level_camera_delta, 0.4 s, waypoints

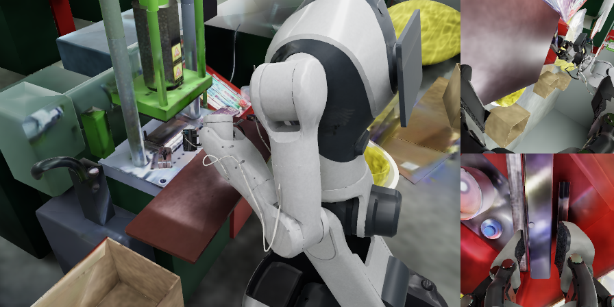R 172 859 1348, -33 94 -10, -30 -1 95, 34. L -16 692 973, 4 58 81, -5 -81 58, 112. Camera 922, 0 62 78, 100 -1 0

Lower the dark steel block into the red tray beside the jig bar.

R500452498499500501501 L500500500500500500501
